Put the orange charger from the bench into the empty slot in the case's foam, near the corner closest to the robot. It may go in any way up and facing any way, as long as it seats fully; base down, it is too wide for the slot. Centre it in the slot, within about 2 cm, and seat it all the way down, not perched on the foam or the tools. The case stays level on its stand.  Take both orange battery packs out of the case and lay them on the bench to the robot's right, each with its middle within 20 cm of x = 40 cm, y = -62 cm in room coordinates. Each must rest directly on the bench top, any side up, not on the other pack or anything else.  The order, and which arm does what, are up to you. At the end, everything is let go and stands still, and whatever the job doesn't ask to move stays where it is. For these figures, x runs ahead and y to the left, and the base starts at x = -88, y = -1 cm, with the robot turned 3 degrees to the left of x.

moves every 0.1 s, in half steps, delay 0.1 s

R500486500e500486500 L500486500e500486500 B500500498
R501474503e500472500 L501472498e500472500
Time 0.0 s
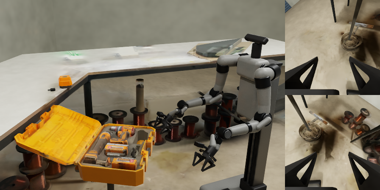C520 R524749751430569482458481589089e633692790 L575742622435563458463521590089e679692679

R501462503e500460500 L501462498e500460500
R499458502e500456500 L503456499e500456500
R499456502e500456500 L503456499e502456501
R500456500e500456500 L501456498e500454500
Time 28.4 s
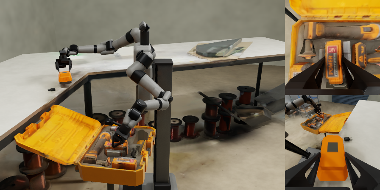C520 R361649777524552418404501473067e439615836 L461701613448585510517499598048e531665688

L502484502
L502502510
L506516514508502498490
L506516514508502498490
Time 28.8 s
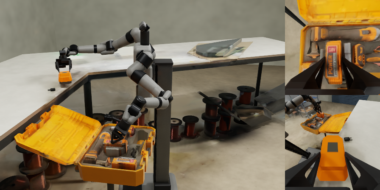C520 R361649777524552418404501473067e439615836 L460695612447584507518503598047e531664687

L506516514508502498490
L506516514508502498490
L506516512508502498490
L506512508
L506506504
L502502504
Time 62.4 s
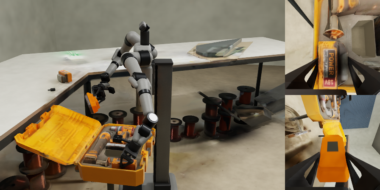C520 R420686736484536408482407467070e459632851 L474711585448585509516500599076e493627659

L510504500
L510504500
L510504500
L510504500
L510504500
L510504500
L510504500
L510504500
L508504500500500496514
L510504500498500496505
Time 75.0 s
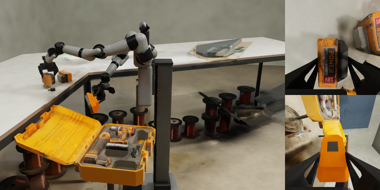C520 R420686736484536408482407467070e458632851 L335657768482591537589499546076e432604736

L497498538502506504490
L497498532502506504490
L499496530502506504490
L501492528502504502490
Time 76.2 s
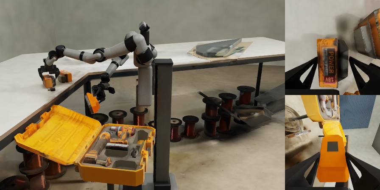C520 R420686735485536408482407467070e458632851 L335660770481591537590501543089e432609739

L502492516
L502496514
L502498504
L500498504
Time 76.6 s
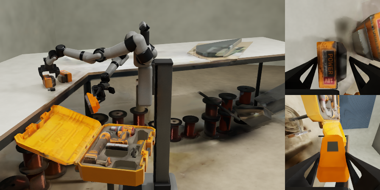C520 R420686736485536408482407467070e458632851 L335659772481590538590501543089e432609739

hold
hold
hold
hold
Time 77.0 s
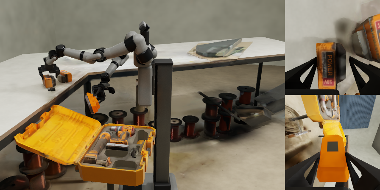C520 R420686736485536408482407467070e458632851 L335659772481590539590501543089e432610740

hold
hold
hold
L504480492
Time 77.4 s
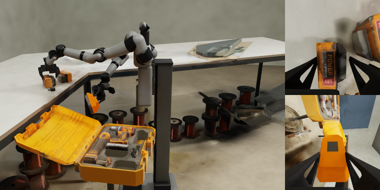C520 R420686736485536408482407467070e458632851 L334659772481590539590501543089e432610739

L508462484
L517436470
R498508504 L521424448504496500500e502476404
R498504504 L554440427508496496500e511498358
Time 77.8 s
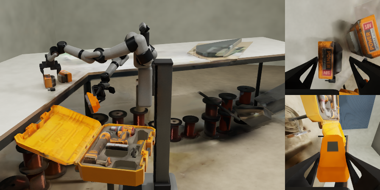C520 R420686735485535408483407467070e458633852 L338651771482591539592501540089e432610730

L584462418510498494500
L608496410510500490500e540542327
L614530403510500484500
L614532411510500486500
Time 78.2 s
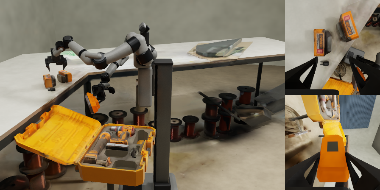C520 R420686736484536408482407467070e458633852 L354642759484588544593498538089e437612702

L616524423512502486500
L616526423512502486500
L616536423510500486500e586524398
L616554427510502484500e594526406
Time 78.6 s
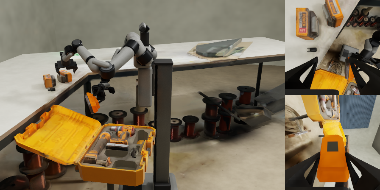C520 R420686736484536408483407467070e458633852 L376644745489585551593491534089e450620680

L610560426508502486500
L602574428508502486500
L605588438510504484500
L595590446508502484500
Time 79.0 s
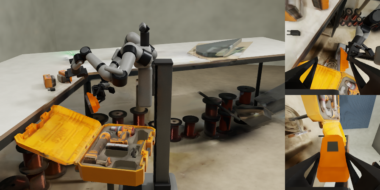C520 R420686736484536408483407467070e458633852 L395653731494582557594485532089e469626664

L589588454508502484500e597520464
L575572468508504486500e581514476
L565564471506502488500
L552548485506502490500
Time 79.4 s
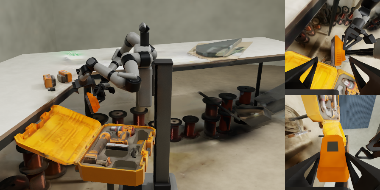C520 R420686736484536408483407467070e458633852 L408666721497580559593481531089e487632658

L544538495506504488500
L528520503506504490500e516502496
L514506504504502494500
L508502506
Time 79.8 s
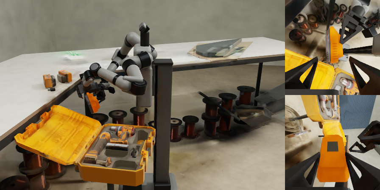C520 R420686736485536408483407467070e458633852 L414671718501579561593477529089e493635658

L504502504
L504500506
L504500506
hold
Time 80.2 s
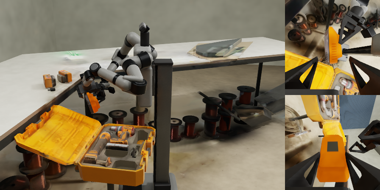C520 R420686736485536408483407467070e458633852 L414671719502579561593476528089e493635658

hold
hold
hold
hold
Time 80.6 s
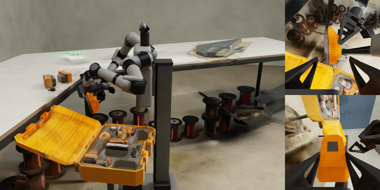C520 R420686736485536408483407467070e458633852 L415671719502579562593475528089e493635658

hold
L500518510
L499534522
L499540528500500500500
L493532526
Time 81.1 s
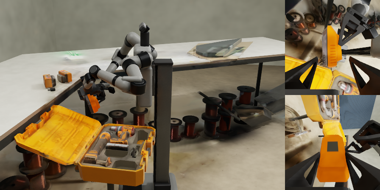C520 R420686736485536408483407467070e458633852 L416676722505578563591471529089e492635658

L490526520e486490500
L488524514496500508500e486490500
L490522512
L492522512
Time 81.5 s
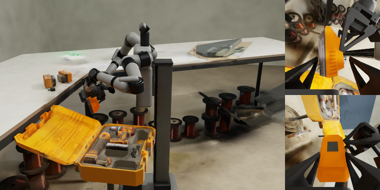C520 R420686736485536408483407467070e458633852 L416682728505577563592471528089e490634658

L488512504496500506500
L484502496496500508500
L484502492496498506500
L486504492496498506500
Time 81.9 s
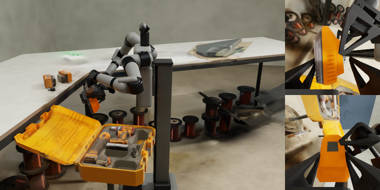C520 R420686736485536408483407467070e458633852 L417684730506577564591470528089e489634658

L486502492496500506500e498496498
L488502492496500506500e498496498
L492502494
L496504494
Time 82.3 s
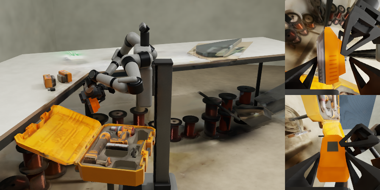C520 R420686736485536408483407467070e458633852 L415684729504577564592472528089e489634658

L498504496
hold
hold
hold
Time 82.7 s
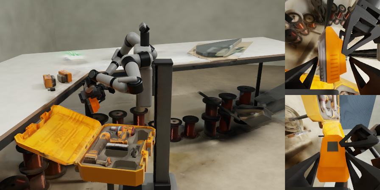C520 R420686736485536408483407467070e458633852 L415684729503578563592473528089e488633658

Le494472494
Le488444490
L506498504e484428490
L502494506e482424496
Le482418500
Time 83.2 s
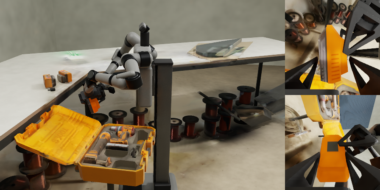C520 R420686736485536408483407467070e458633852 L415685729504578562592474528089e487625657

L498496498e484410506
L494492494e490428506
L492492490
L498500492
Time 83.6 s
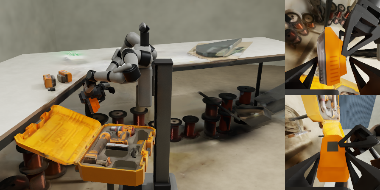C520 R420686736485536408483407467070e458633852 L415684729504578563592473527089e484615657

L504506496
L506506498
L508506500
L512512502
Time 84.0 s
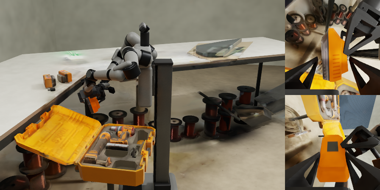C520 R420686736485536408483407467070e458633852 L414683728502578562593475529089e484612657

L510510502
L504506502
L504504502
L502504502
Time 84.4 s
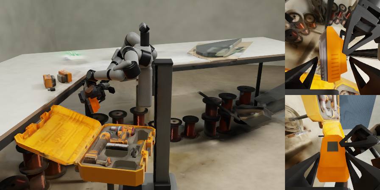C520 R420686736485536408483407467070e458633852 L415684728503578562592474529089e484612657

L502504502
hold
L502504500
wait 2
L498502500500500500460
L498502498500500500460
